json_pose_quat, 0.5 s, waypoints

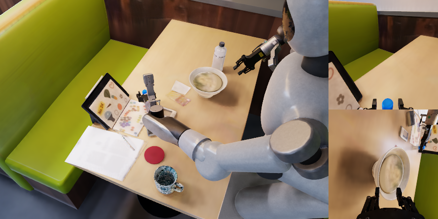R 221 -354 171, 60 43 -67, 67 18 72, 35. L 622 -120 71, 60 -72 -34, -77 -64 0, 47. Camera 184 667 987, 25 -60 -76, -92 -39 0
{"right": {"position": [0.221, -0.354, 0.171], "rotation": [0.140, 0.516, 0.755, 0.379], "gripper": 0.035}, "left": {"position": [0.622, -0.120, 0.071], "rotation": [0.245, 0.742, -0.349, 0.517], "gripper": 0.047}}

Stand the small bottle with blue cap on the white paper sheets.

{"right": {"rotation": [0.140, 0.516, 0.755, 0.380], "gripper": 0.036}, "left": {"position": [0.622, -0.119, 0.070], "rotation": [0.245, 0.742, -0.344, 0.520], "gripper": 0.000}}
